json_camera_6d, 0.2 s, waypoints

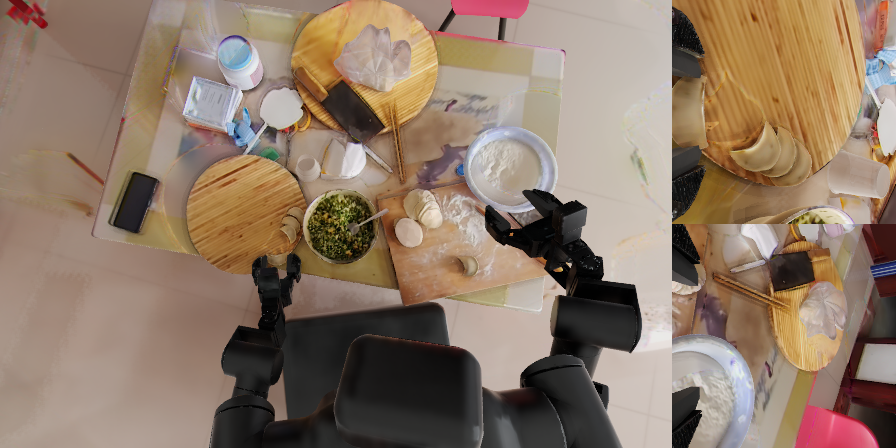R 379 -63 909, -31 -65 69, 92 -38 6, 82. L -164 92 1127, -7 -63 78, 100 -9 2, 56. Camera 1149, 0 -15 -99
{"right": {"position": [0.379, -0.063, 0.909], "rotation": [-0.223, -0.657, -0.720, 0.924, -0.377, 0.058], "gripper": 0.082}, "left": {"position": [-0.164, 0.092, 1.127], "rotation": [-0.054, -0.774, -0.631, 0.996, -0.087, 0.022], "gripper": 0.056}}

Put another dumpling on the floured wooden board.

{"right": {"position": [0.379, -0.063, 0.909], "rotation": [-0.223, -0.657, -0.720, 0.924, -0.377, 0.058], "gripper": 0.082}, "left": {"position": [-0.165, 0.083, 1.084], "rotation": [-0.054, -0.773, -0.632, 0.996, -0.089, 0.023], "gripper": 0.054}}
